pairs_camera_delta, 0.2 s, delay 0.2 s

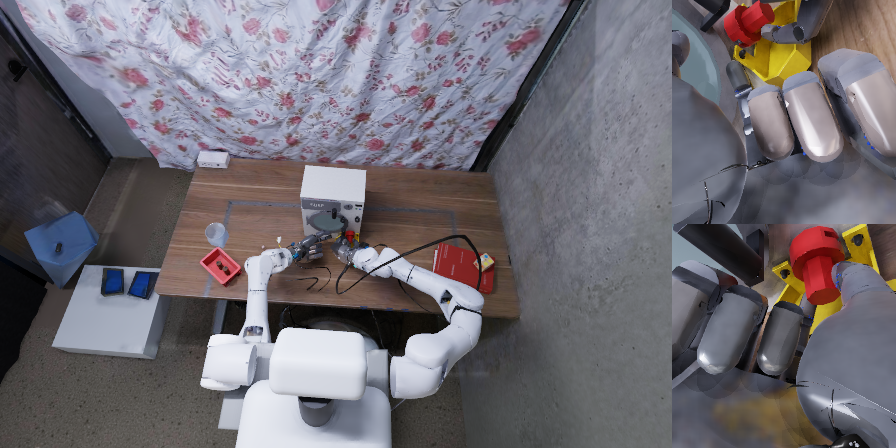R 60 71 1497, 20 -65 73, 93 -12 -35, 19, tips -60 -147 230, -61 -178 229, -25 -141 141, -5 -144 132, 11 -151 128. L -29 47 1455, 95 -32 1, 14 44 89, 31, tips -71 143 216, -72 187 220, -35 149 126, -21 153 116, -2 162 108. Camera 1383, 2 -52 -86

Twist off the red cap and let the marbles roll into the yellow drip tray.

R: position x=-4 y=-3 z=-3 rotation rx=-0.1 ry=+4.9 rz=-3.6 grip=-18 thumb thumb_x=+0 thumb_y=+1 thumb_z=+0 | L: position x=+0 y=+0 z=+0 grip=+2 thumb thumb_x=+0 thumb_y=+0 thumb_z=+0 index index_x=+0 index_y=-1 index_z=+0 middle middle_x=+0 middle_y=+0 middle_z=+0
